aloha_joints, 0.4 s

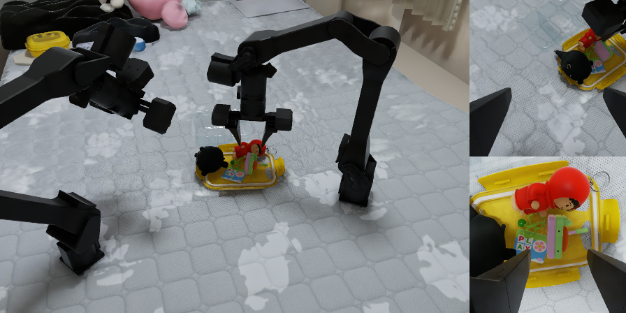R joints -3 90 65 -65 -1 73, 173 -107 93, 0 1 -100, -41 -91 -1, 51. L joints 6 48 53 -52 -1 0, 164 125 216, 45 -50 -74, -75 -67 -1, 86. Camera -574 164 680, 75 -23 -62, -29 -96 0
[0.098, 0.845, 0.924, -0.910, -0.018, -0.003, 1.00, -0.059, 1.565, 1.127, -1.130, -0.011, 1.271, 0.60]

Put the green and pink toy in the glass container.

[0.098, 0.845, 0.924, -0.910, -0.018, -0.003, 1.00, -0.047, 1.629, 0.985, -0.927, -0.012, 1.304, 0.60]
